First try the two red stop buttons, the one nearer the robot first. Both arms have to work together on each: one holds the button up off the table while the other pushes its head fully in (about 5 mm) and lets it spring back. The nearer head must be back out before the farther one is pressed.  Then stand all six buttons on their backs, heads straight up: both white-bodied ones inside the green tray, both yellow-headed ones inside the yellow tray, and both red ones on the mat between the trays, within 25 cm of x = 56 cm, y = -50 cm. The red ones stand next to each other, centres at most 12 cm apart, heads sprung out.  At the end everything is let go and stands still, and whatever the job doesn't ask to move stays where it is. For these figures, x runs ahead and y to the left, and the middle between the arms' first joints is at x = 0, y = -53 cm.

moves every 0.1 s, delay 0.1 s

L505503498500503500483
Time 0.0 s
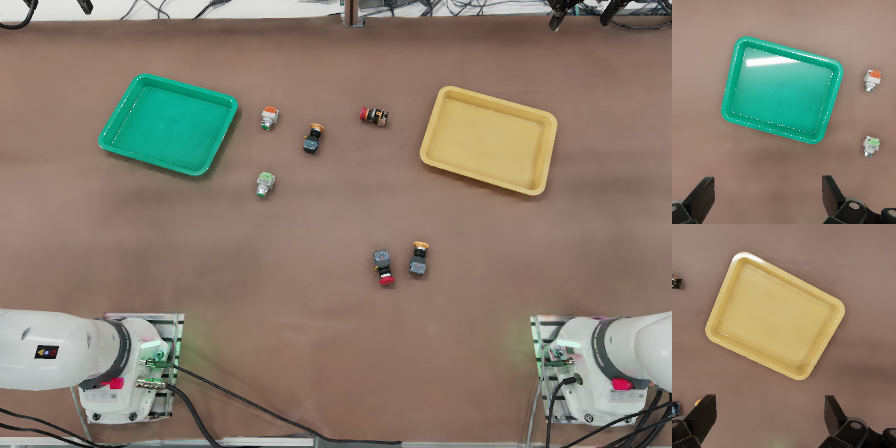C571 R602633388501599489599500512086e631566280 L379622389493600498600507496086e376565272

L511506495501506500483
L520512491502512500483
L528516487502516500500
L534518480503520500500
L537518475504522501500
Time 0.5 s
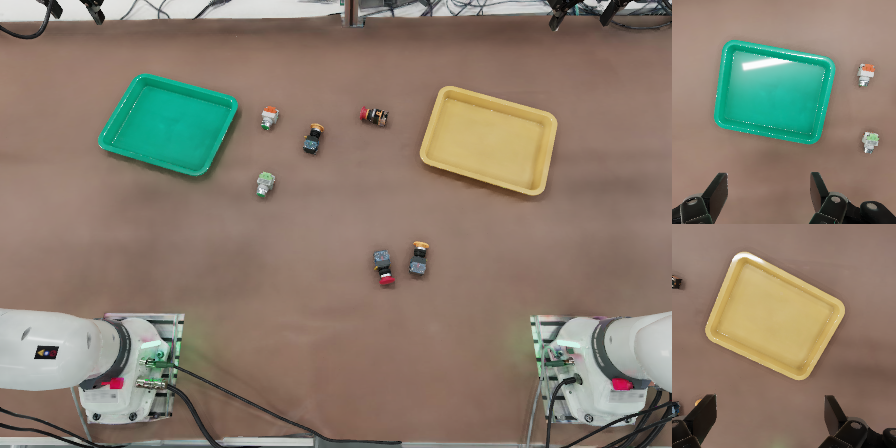C571 R602633388501599489599500512086e631566280 L386627388493600499598506484069e376564271

L537518472504523501500
L536518470504523501500
L534518470504523502500
L533518471505523502500
L533518471505523502500
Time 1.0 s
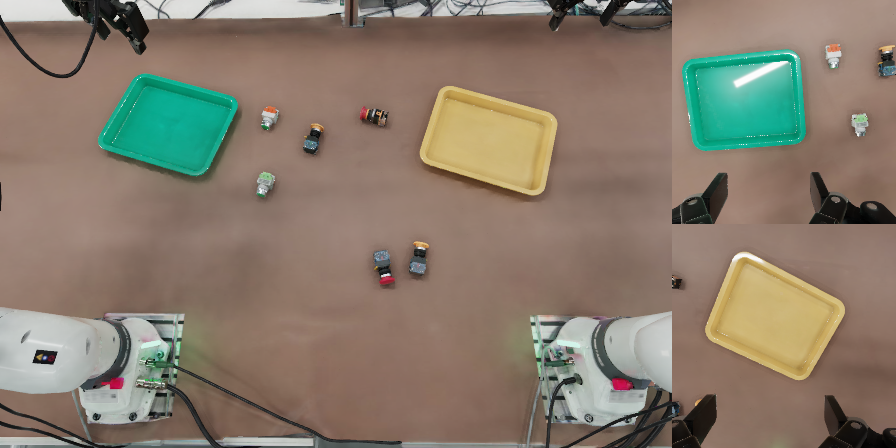C571 R602633388501599489599500512086e631566280 L402636381493600504590508457069e378563263

L533518472505523503500
L532517472505523503500
L532517472505523504500
L531517473505523504500
L530516474505523504500
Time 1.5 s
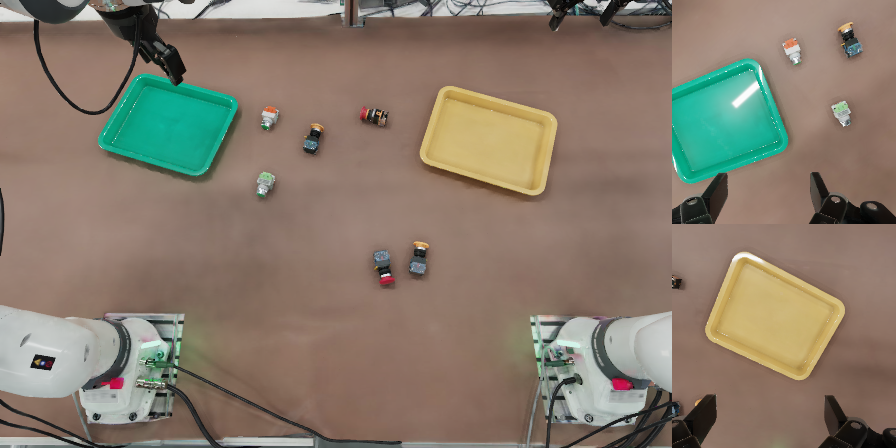C571 R602633388501599489599500512086e631566280 L418644373494599509575510434069e378562257

L529516474505523505500
L528516475505523505500
L528515475505523506500
L529515475506522506500
L529515475506522506500
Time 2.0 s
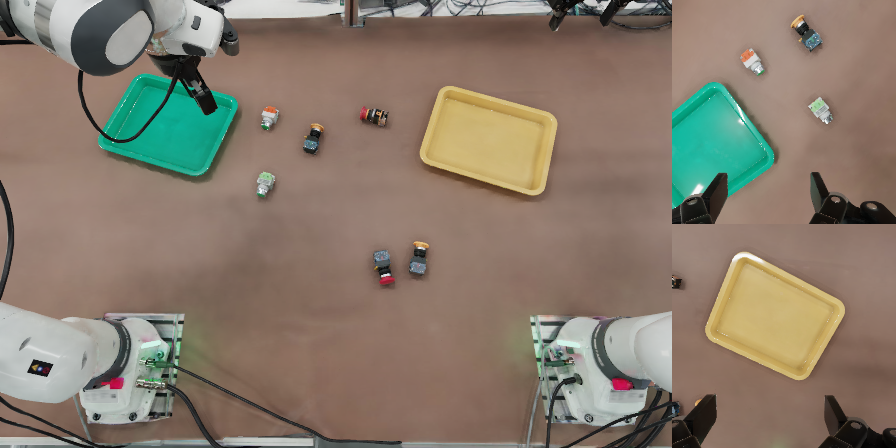C571 R602633388501599489599500512086e631566280 L430652366493599513556514418069e379562254

L529514475506522505500
L528514475505523506500
L527514476505523506500
L528514476505522506500
L529515477505522506500
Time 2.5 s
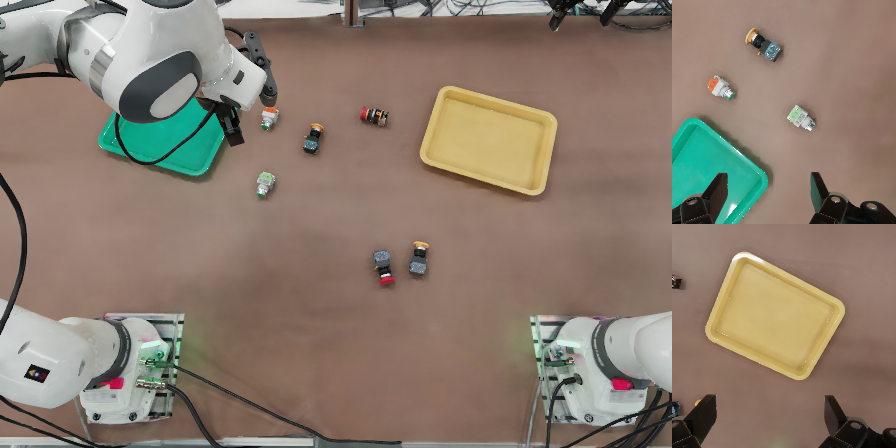C571 R602633388501599489599500512086e631566280 L446661356492598519529520406068e381562253

L530516478505522506500
L531517479505522506500
L532519480504522507500
L534521481504522507500
L535522481503523507500
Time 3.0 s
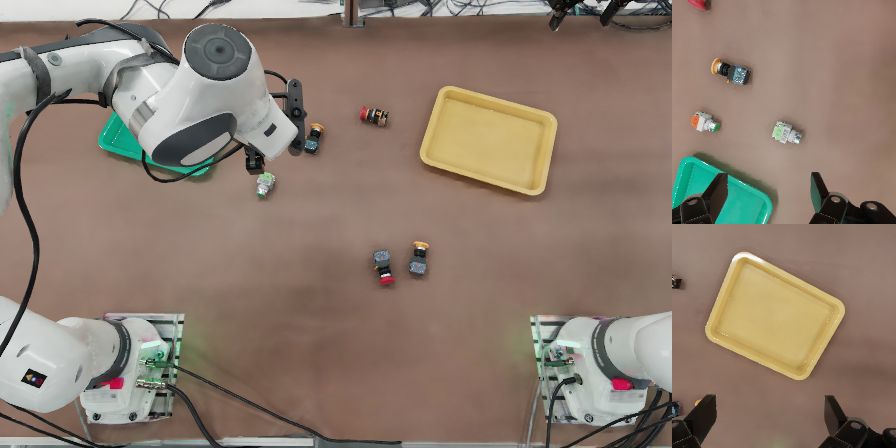C571 R602633388501599489599500512086e631566280 L457667348491596525505525403068e382562252

L536523481503523507500
L536522481503522507500
L536522481503522507500
L537522481503522508500
L538521481503522508500
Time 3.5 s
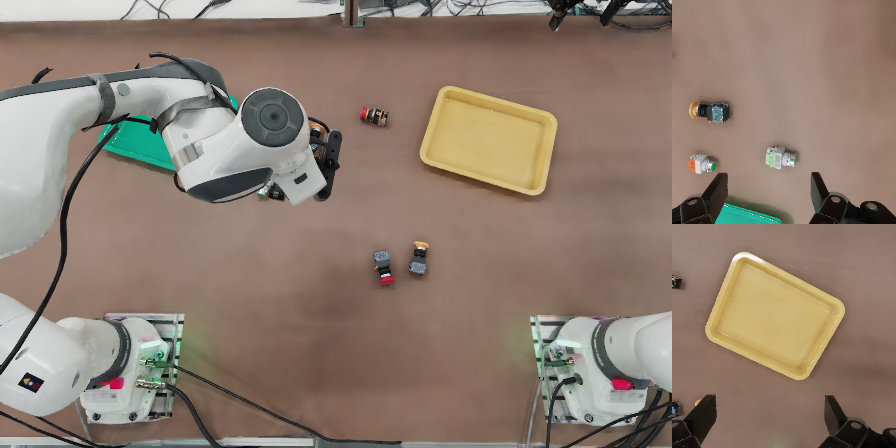C571 R602633388501599489599500512086e631566280 L471676338491595531474527407068e387563257

L540520482503522508500
L542520482502522508500
L543520483502522508500
L543520483502522508500
L543521483502522509500
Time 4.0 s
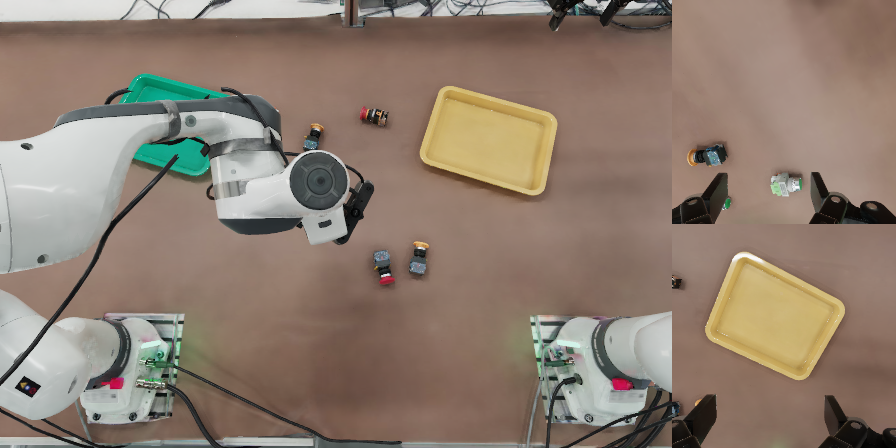C571 R602633388501599489599500512086e631566280 L483685328490593536448526419068e394565263

L542521482502522509500
L542521482502521510500
L542520481503521511500
L541520482503521511500
L541520483503520511500
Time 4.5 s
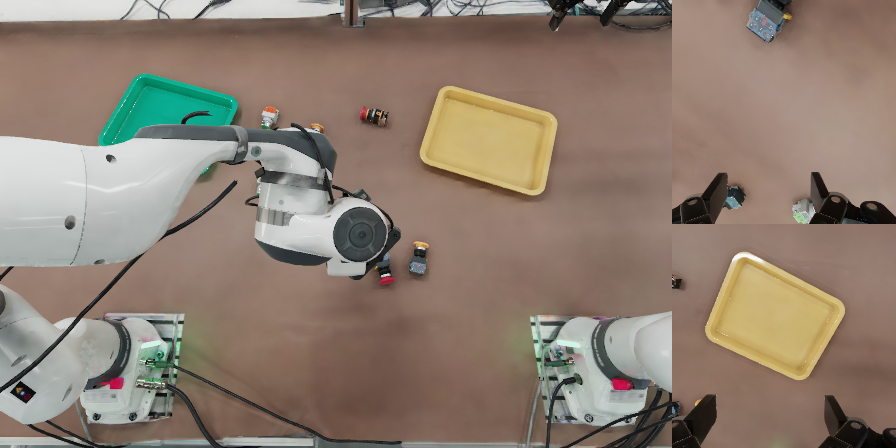C571 R602633388501599489599500512086e631566280 L496693319491591541426521436068e403570271

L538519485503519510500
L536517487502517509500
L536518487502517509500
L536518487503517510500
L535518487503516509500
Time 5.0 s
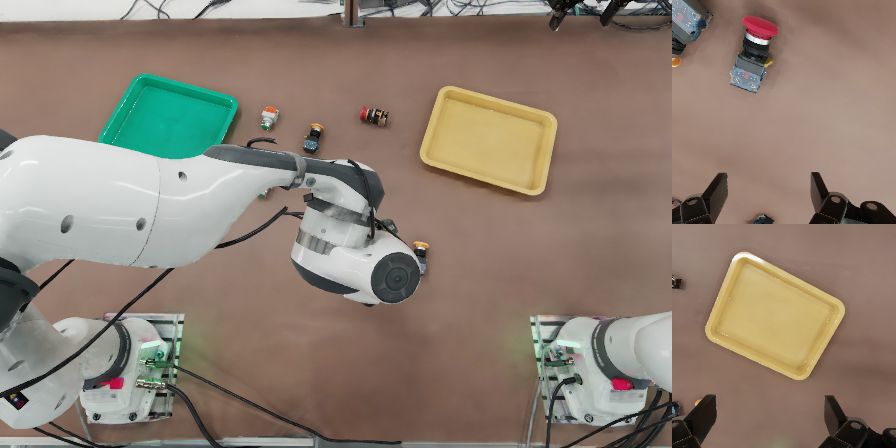C571 R602633388501599489599500512086e631566280 L506700312490589544413514452068e413576276

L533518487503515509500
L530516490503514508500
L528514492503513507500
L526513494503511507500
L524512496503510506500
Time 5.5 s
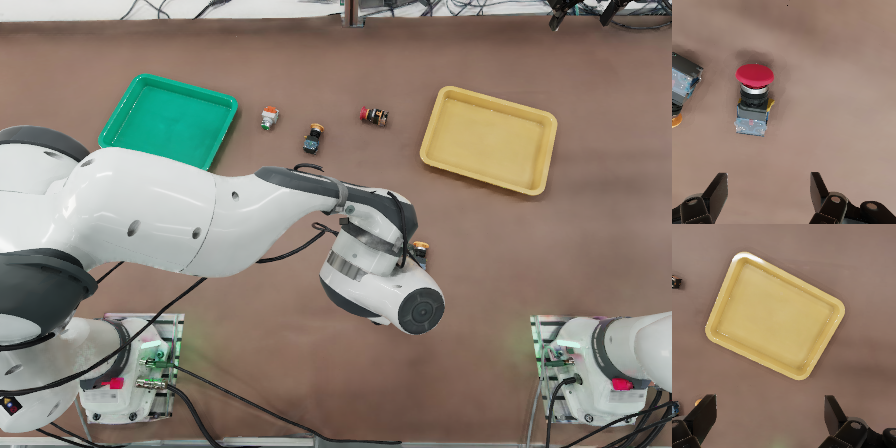C571 R602633388501599489599500512086e631566280 L515708305489588547405505469068e422583279

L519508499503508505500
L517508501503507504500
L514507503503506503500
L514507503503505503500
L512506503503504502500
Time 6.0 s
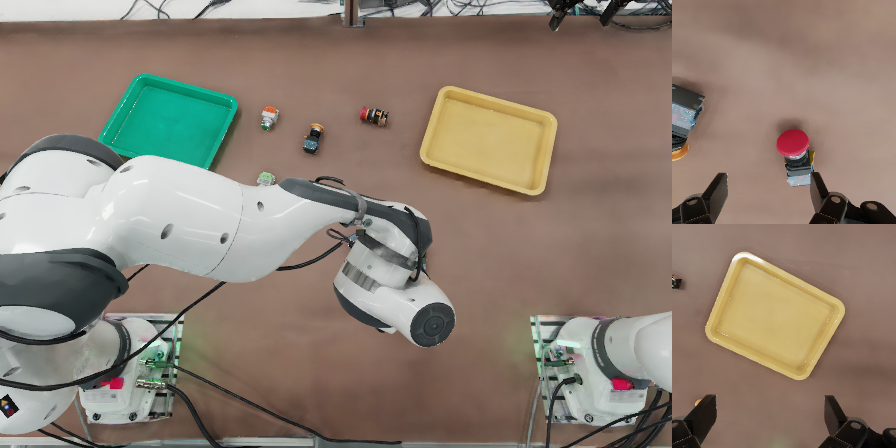C571 R602633388501599489599500512086e631566280 L519712303489587547403501475068e426588280

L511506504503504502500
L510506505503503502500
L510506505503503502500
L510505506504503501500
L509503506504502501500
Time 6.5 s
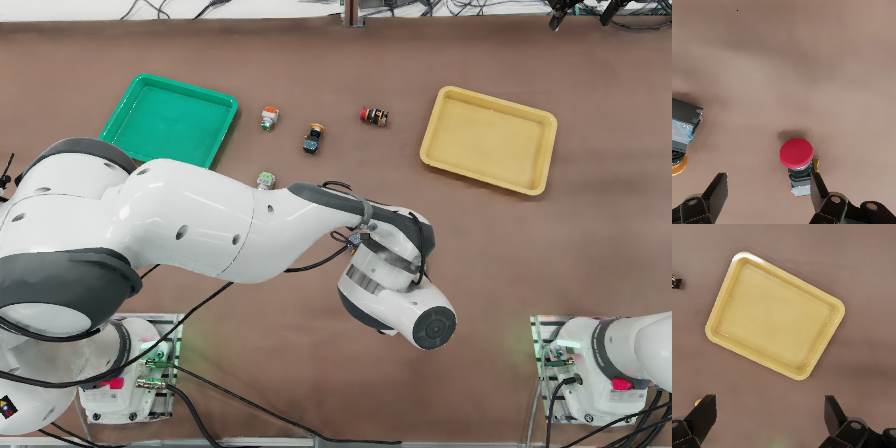C571 R602633388501599489599500512086e631566280 L519716302489587547403500477068e428590280

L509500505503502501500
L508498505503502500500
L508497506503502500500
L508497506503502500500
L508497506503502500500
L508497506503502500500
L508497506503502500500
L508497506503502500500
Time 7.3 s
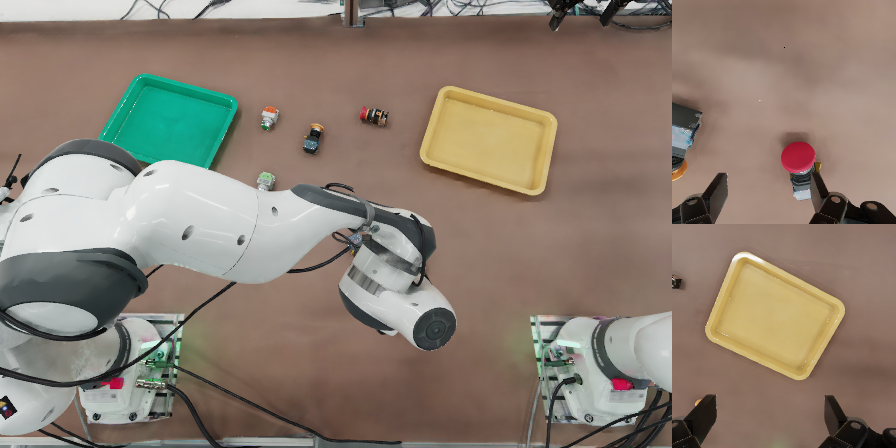C571 R602633388501599489599500512086e631566280 L520717303489587548402500478068e429591280

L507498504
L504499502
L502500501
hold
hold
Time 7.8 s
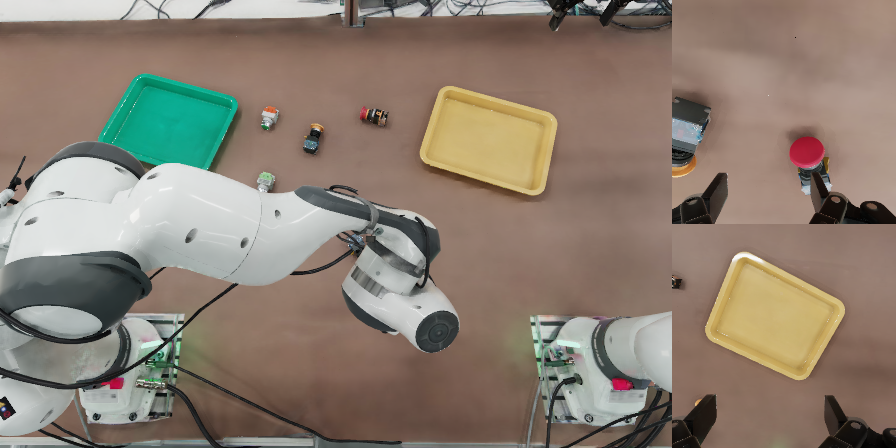C571 R602633388501599489599500512086e631566280 L522716303490586550402500479068e430591280

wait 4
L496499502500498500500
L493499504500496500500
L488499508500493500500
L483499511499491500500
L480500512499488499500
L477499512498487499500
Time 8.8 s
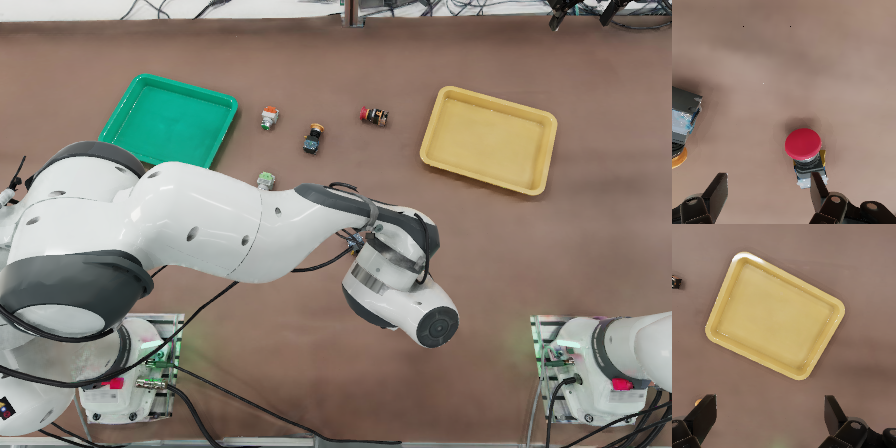C571 R602633388501599489599500512086e631566280 L520716307487585551403499476068e430591280

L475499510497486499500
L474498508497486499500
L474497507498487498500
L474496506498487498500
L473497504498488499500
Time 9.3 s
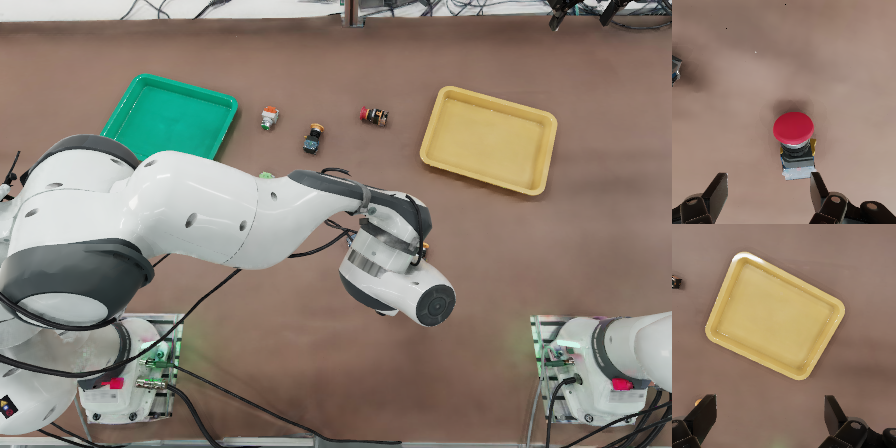C571 R602633388501599489599500512086e631566280 L514717313481585549407500464068e429592283

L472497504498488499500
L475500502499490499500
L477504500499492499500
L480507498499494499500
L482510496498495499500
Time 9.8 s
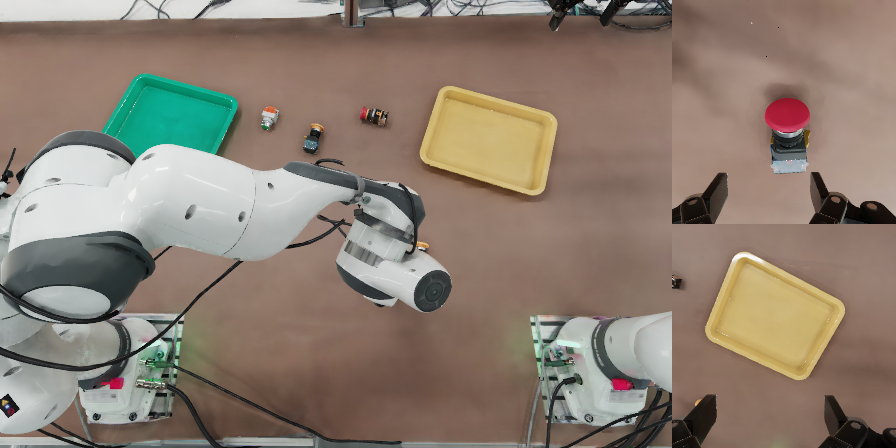C571 R602633388501599489599500512086e631566280 L510718317477585548409499458068e428592284

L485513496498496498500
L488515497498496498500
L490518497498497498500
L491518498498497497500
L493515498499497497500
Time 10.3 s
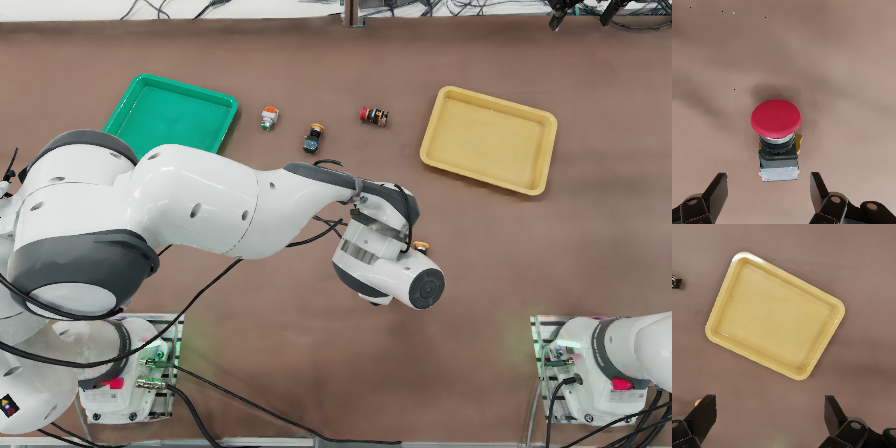C571 R602633388501599489599500512086e631566280 L507722317475585547410498456068e429593285

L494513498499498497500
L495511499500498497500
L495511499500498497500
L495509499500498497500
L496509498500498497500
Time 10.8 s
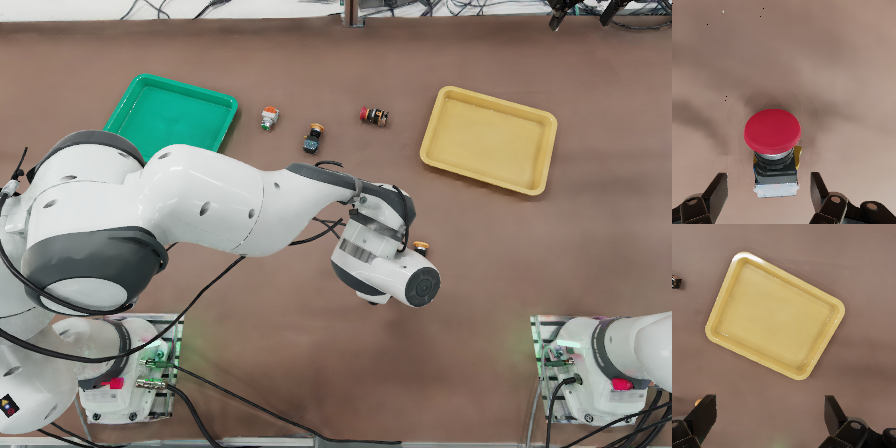C571 R602633388501599489599500512086e631566280 L506726318475585546410498456068e430594286

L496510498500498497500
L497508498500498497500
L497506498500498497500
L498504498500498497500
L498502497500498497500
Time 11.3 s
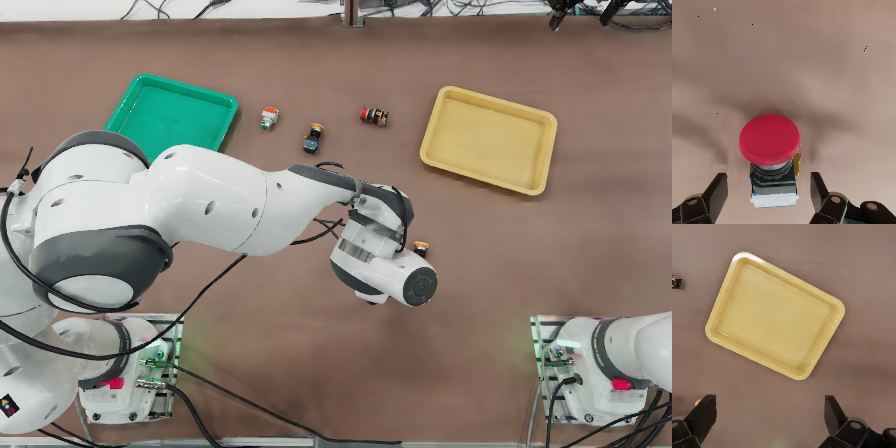C571 R602633388501599489599500512086e631566280 L506728318475585546410497456068e430595286

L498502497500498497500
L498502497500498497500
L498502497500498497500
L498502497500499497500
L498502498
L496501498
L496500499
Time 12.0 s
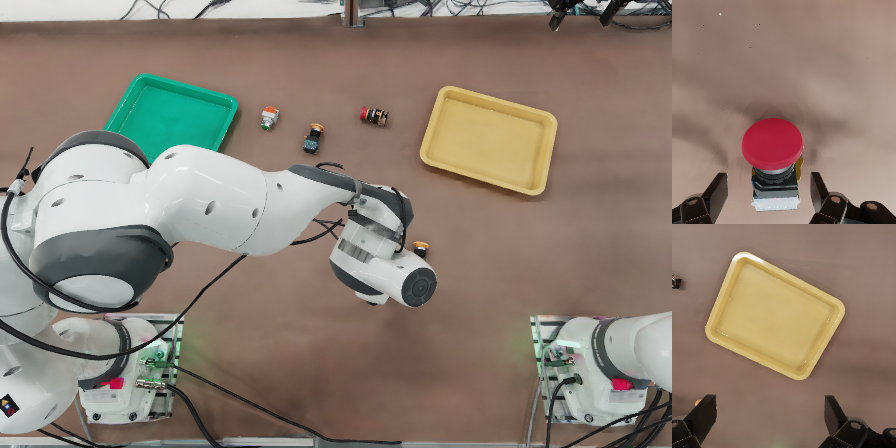C571 R602633388501599489599500512086e631566280 L506729318476585546411499455068e430595286

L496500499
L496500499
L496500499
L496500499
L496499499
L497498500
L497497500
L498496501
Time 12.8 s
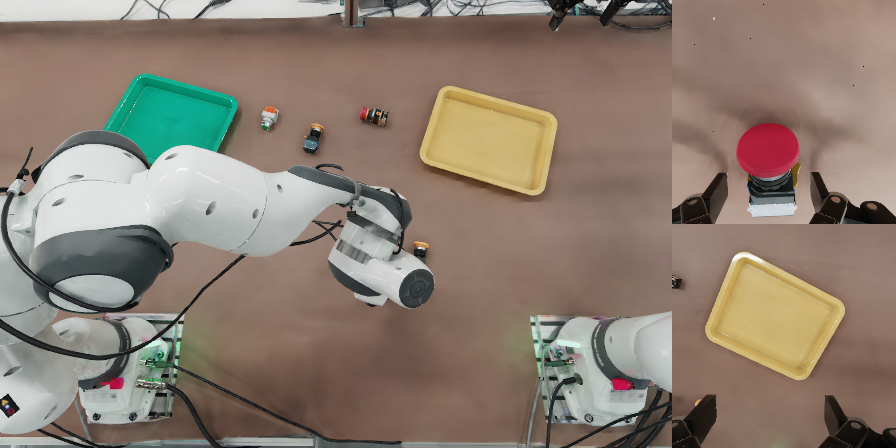C571 R602633388501599489599500512086e631566280 L506730317476586546411500455068e430595286

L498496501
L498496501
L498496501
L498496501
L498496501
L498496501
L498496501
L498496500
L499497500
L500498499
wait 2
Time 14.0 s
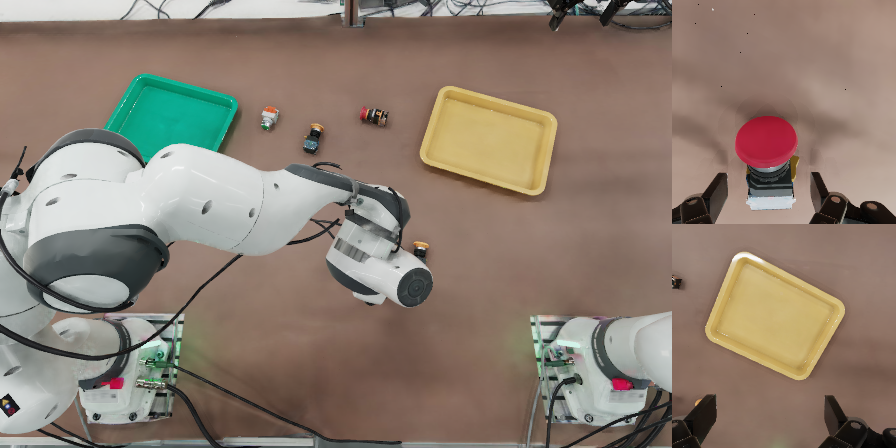C571 R602633388501599489599500512086e631566280 L505729318477585546411500455068e430594286

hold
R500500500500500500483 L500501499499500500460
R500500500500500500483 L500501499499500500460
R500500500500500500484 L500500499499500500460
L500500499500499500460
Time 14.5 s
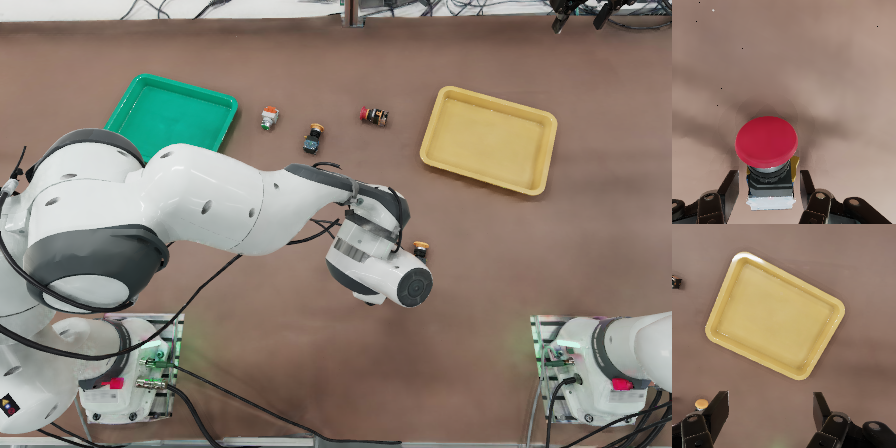C571 R602633388501599489599500512069e631566280 L505729318477586546411500455044e430594286

L500500499500499500463
L500500499500500500464
L500500499500500500464
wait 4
R494502498500498501500 L500493499
R489505496501496502500 L500487499
R478509492501492503500 L500474499
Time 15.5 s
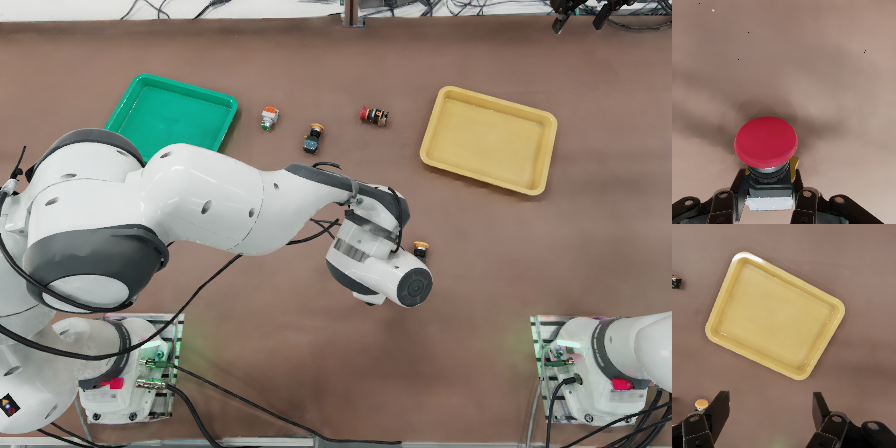C571 R602634388501599489599501512068e630566280 L505728318477586546411500455036e429594286

R469512489502489505500 L499464500
R461514485502486507500 L497455501498498499490
R458514481503485508500 L495449502497497497490
R458513479504484508500 L493452506494495492490
R459512477504484508500 L492456510492493486490
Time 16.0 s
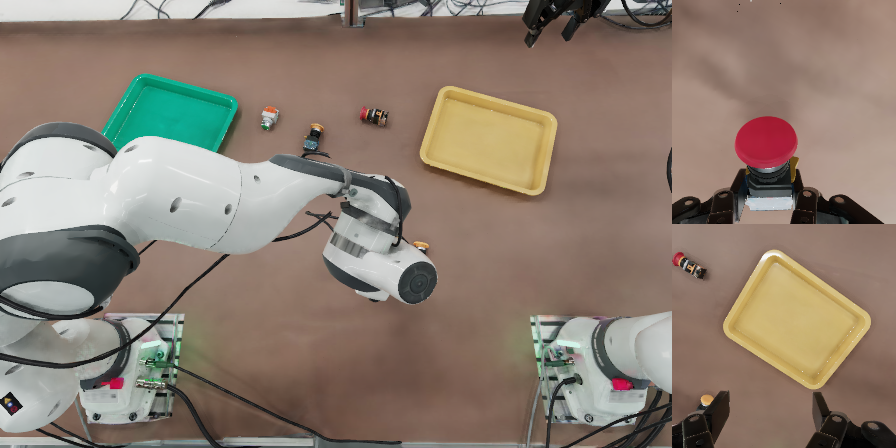C571 R590639386497599490596505526068e629566279 L507716319481586547412506453036e424588284

R459512476505484508500 L492469514489492482490
R459512476505484508500 L491480516488491479490
R460512476505485507500 L492489516488490478490
R460512476505485507500 L494494514487489478490
R460512477505484507500 L496496513487488478490
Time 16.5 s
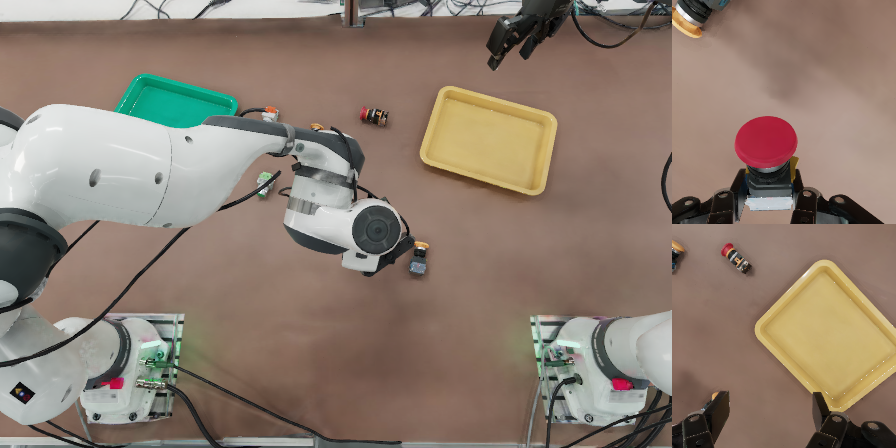C571 R572646379490599494588511547068e628565275 L506707327503594535422523443036e410578284

R460513478505484508500 L499495513487488478490
R460513478505484508500 L500494514486487478490
R461513478505484507500 L501492515486487478490
R461512478506485507500 L502491517485487479490
R461511478506485507500 L502491519485489479490
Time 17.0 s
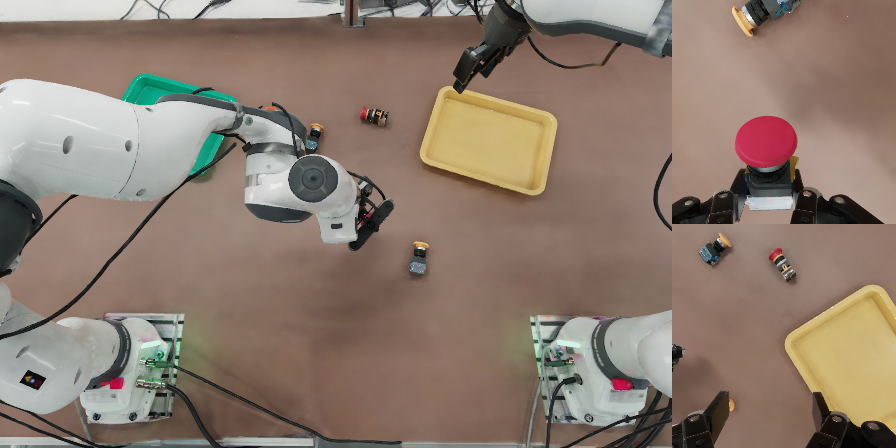C571 R558652374485599496577515563068e626564273 L505707331524595522438532428036e402576288

R461511478506485507500 L503492520485489479490
R461511478506484507500 L505494521484490479490
R461512479506484507500 L508497520483491480490
R460512480506485506500 L512499520482491480490
R460513481506485506500 L515499521482492479490
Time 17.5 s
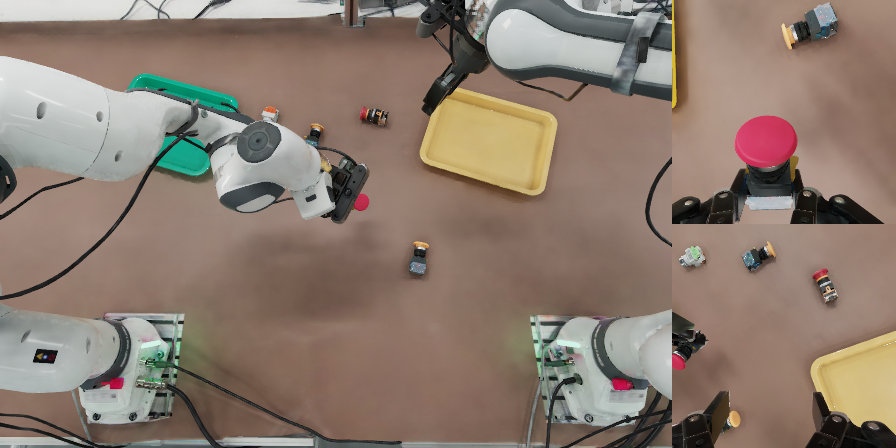C571 R542657368478598499562514577068e624564272 L502704337544589511456531416036e392577296

R458514483506485506500 L516498521482492479490
R459515485506485506500 L517497522481492479490
R460516487506486506500 L517496522481492479490
R463515488505487506500 L517494524481493479490
R466514489505488505500 L518492526481493478490
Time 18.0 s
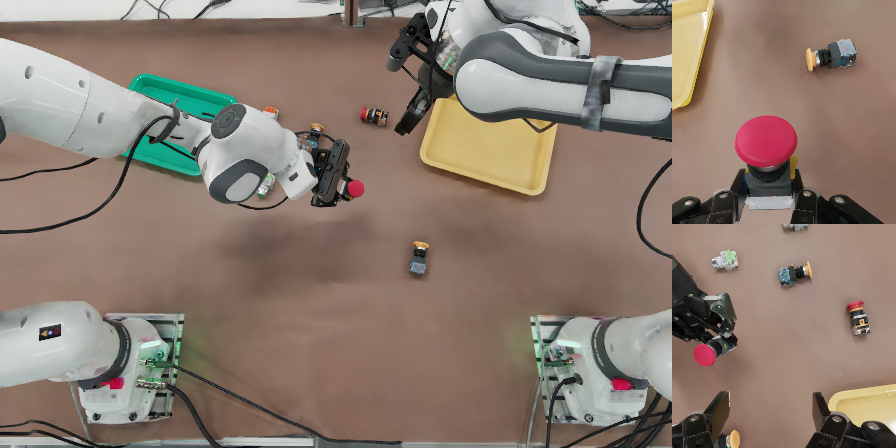C571 R527663361472596503544510589068e622565272 L502705342561579498471520406036e376590313

R469512490504490505500 L519491528480493478490
R471511491504490505500 L519491530479493478490
R473510491504491504500 L518491528481494480490
R475509492503492504500 L517492526482495482490
R477508492503493504500 L515492522487496487490
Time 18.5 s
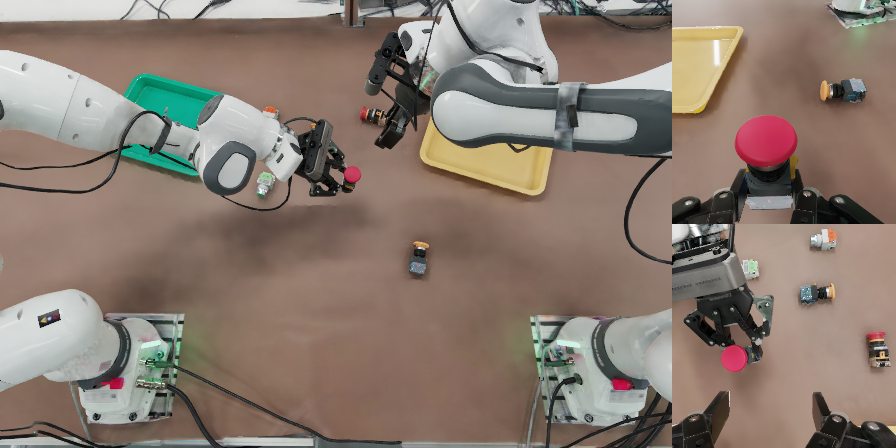C571 R517667357468595505533507594068e619566275 L503704347575565489481506402036e362607324

R479508493503493503500 L514493518491497491490
R481508494503494503500 L513493515495498494490
R482508494503494503500 L511493513496499496490
R482508495503494503500 L509494513497499496490
R483508495503494503500 L508495513497499497490
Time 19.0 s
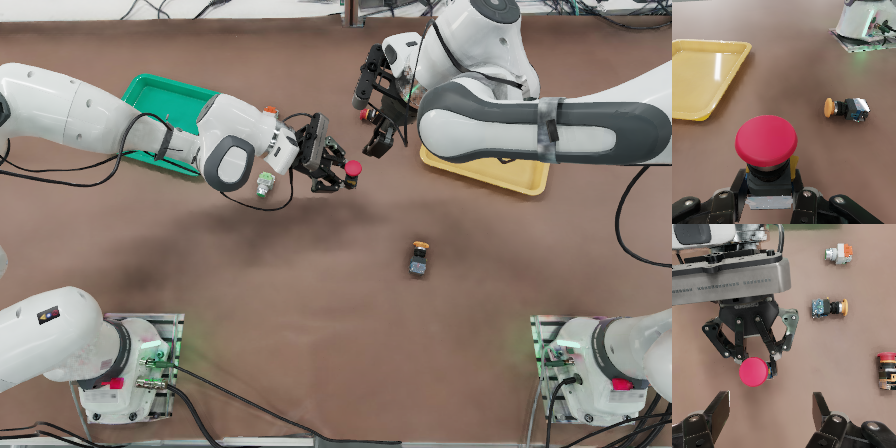C571 R511669355466594506527504596068e617567276 L504703348579560487483502401036e357615327

R483508495503494502500 L507497513497499497490
R483509495503494502500 L507497513497499497490
R484510495503495502500 L507497513497499497490
R485510496503495502500 L507497513497499497490
R488508497502496502500 L507497513497499497490
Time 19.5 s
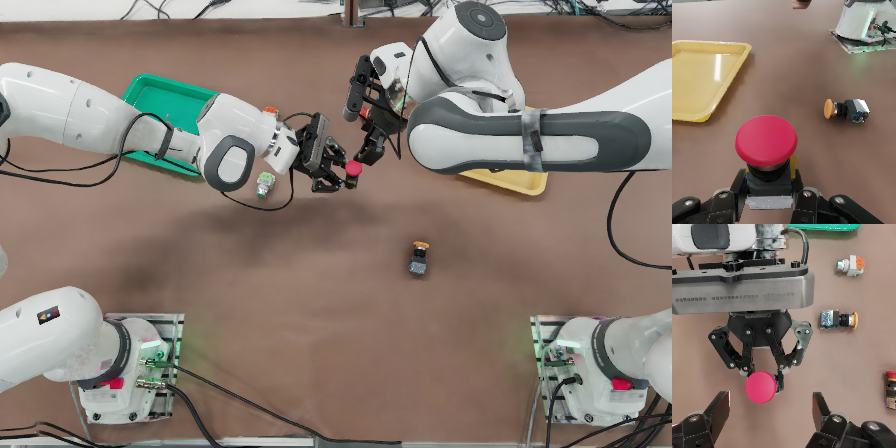C571 R506672353463593506522502598068e615568278 L504703349579560487483502401036e357615327

R491508498502496501500 L507497512498500497490
R492507499502497501500 L506498508498500497490
R492508499502497501500 L505499504
R493506499502497501500 L503500501
R494508499502498501500 L502500500
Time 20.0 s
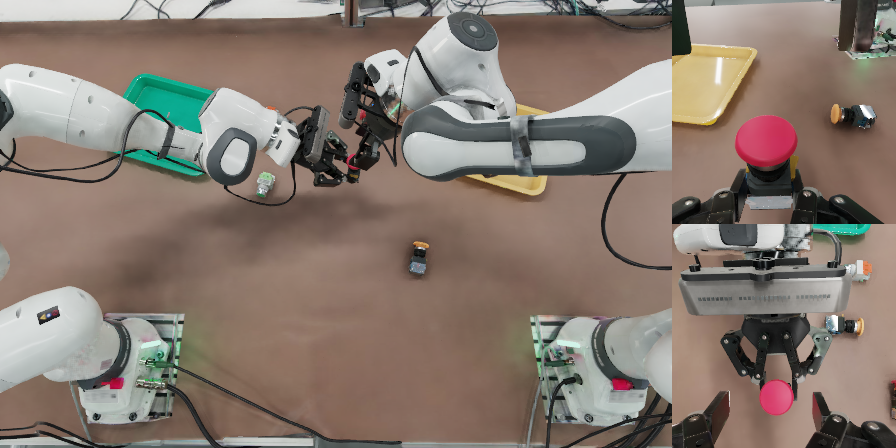C571 R504675353462592506519501598068e614569279 L506702352580558487484500401036e357617328

R496508500
R497507500
R497505499
R497503499
R497501499
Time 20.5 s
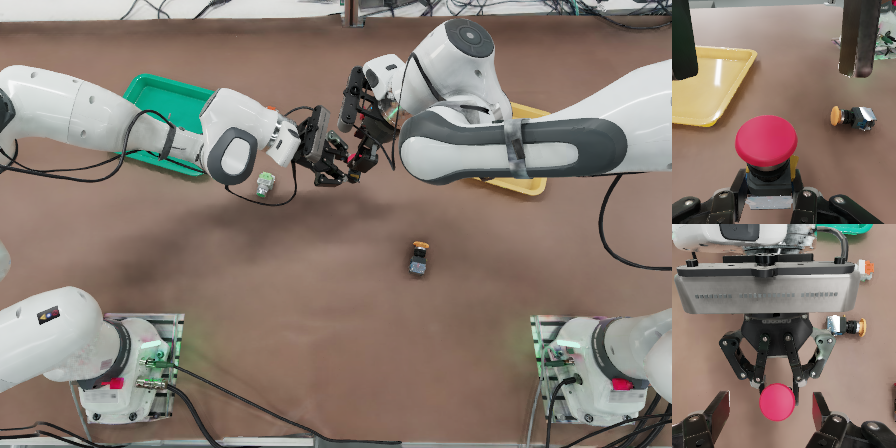C571 R504677353462592506519501598068e613569280 L506702352581557486484500401036e357618328

R497501499
R497501500
R497501500
R497501500
R497501500
R497501500
R498501499
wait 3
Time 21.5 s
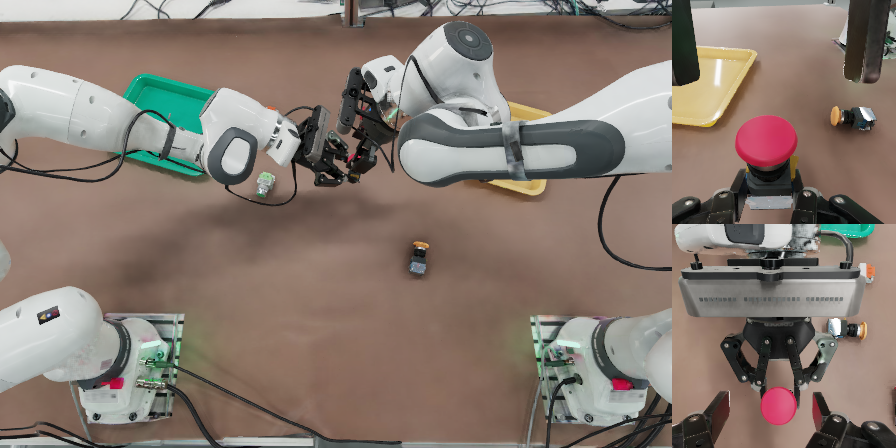C571 R503677352461592507518500598068e613569281 L506702352581557486484500401036e357618328

hold
hold
R500503501500500500460
R500505501500500500460
R500507502500500500460
R500509502500500500460
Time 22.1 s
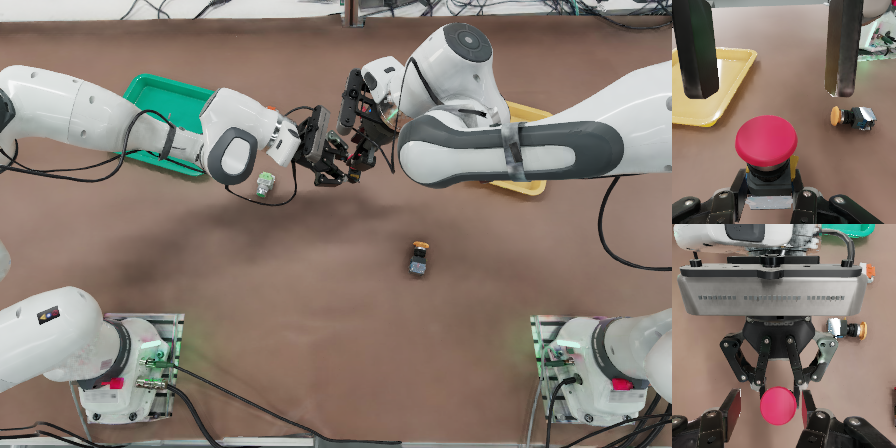C571 R503678352461592507518500598043e613570281 L506702352581557486484500401036e357618328

R500509502500500500464
R500509502500500500474
R500509502500500500489
R501509502
R501509503
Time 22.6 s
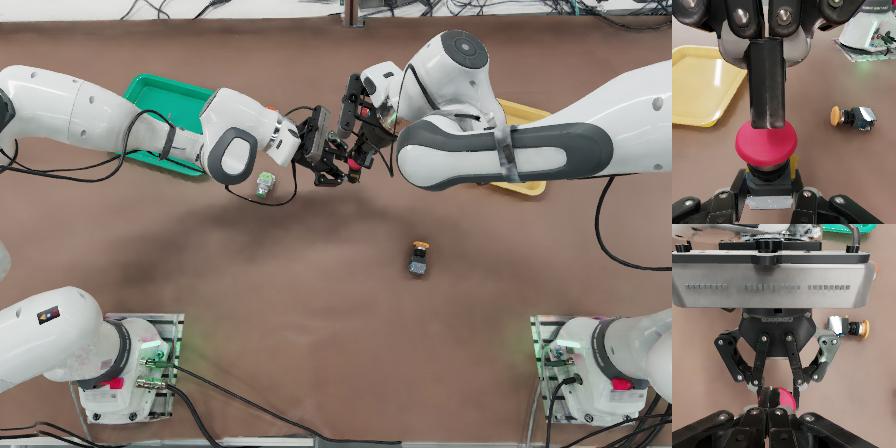C571 R503681353461592507518500598000e612571282 L506702352581557486484500401036e357618328

R501508503
R501508503
R501508503
R501509502
R502510501
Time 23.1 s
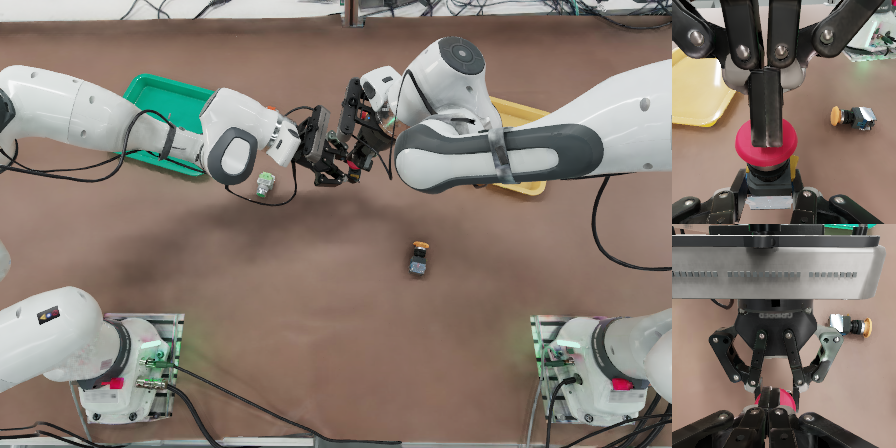C571 R503685353461592507517500598000e611571284 L506702352581557486484500401036e357618328

R502509501
R502510500
R503513499
R503514498 L501498500
R504516498 L502498500
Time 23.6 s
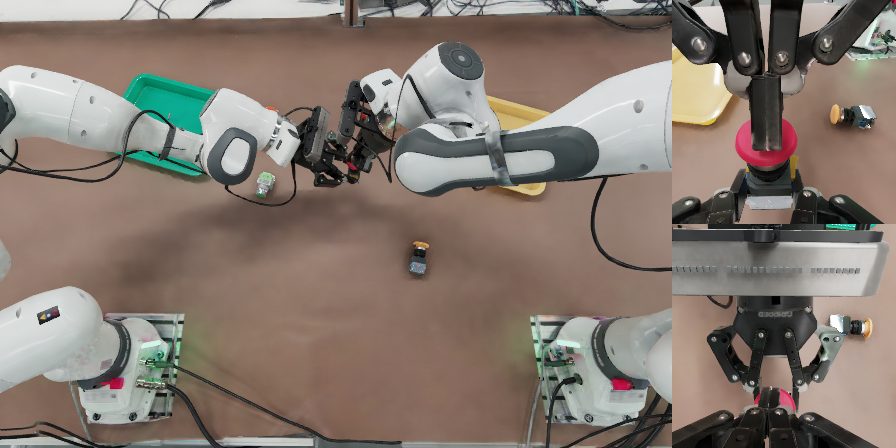C571 R502686353460591508518499598000e610572284 L506703352581557486483499401036e357618328

R504518497 L502497500
R505519497 L502496500
R505522496 L503495500
R506523496 L503494501
R506524496498499498500 L504494501
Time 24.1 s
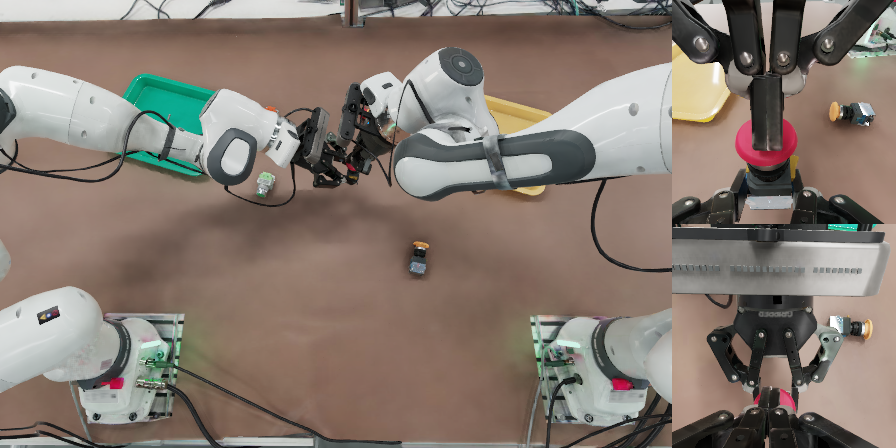C571 R502687353459591509518498598000e610572285 L505704352580558486483499401036e356618328

R507526495498499497500 L504493501
R507527495497499497500 L505492501
R507527494497500497500 L505491501
R508528494497500498500 L505491502
R508529494497500498500 L505490502
